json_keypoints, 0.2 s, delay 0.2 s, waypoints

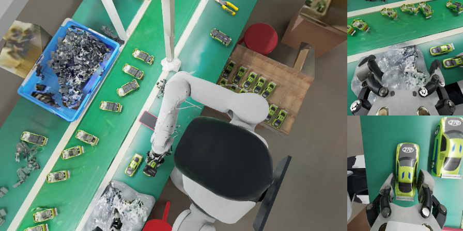R 259 149 27, -1 58 -81, 100 0 -1, 57. L 329 467 209, 77 -24 -59, -27 -96 3, 120. Camera 196 13 1253, 7 -14 -99, -89 -46 0
{"right": {"points": [260.6, 79.0, 124.8, 220.8, 149.0, 27.8, 297.9, 148.9, 26.8]}, "left": {"points": [236.6, 495.2, 280.4, 310.2, 399.4, 211.6, 348.0, 534.3, 207.1]}}

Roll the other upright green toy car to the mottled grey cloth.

{"right": {"points": [276.7, 122.5, 125.6, 239.0, 189.6, 27.2, 308.0, 193.1, 27.5]}, "left": {"points": [235.9, 496.0, 280.4, 309.5, 400.2, 211.7, 347.3, 535.2, 207.1]}}
